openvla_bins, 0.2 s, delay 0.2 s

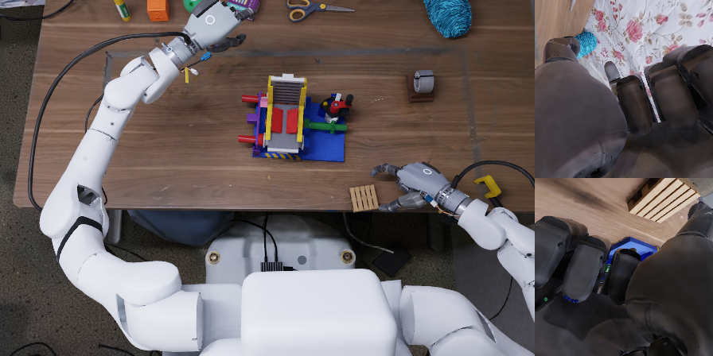R 290 36 1262, -50 32 81, 14 95 -29, 78, tips -67 -125 231, -67 -216 231, -25 -142 130, -7 -151 124, 12 -154 121. L -51 -359 1174, 36 -32 88, 39 -80 -45, 36, tips -55 142 227, -55 188 228, -20 146 129, -1 148 123, 18 153 118. Camera 1279, 0 -29 -96

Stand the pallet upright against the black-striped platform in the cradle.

132 133 147 129 128 128 215 128 128 128 128 128 128 128 128 128 128 128 128 128 128 128 128 128 128 128 128 128 102 128 128 128 128 128 128 128 128 128 128 128 128 128 128 128
